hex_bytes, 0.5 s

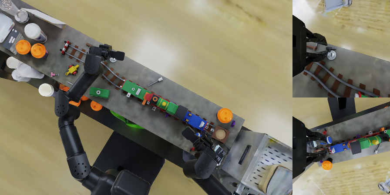R 295 1250 -110, 14 96 22, 67 -26 70, 28. L -231 1402 390, 7 96 26, -20 27 -94, 25. Camera 1438, 0 100 8, 100 0 0

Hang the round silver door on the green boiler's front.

800800800800800800AEA80280285B800800800BED
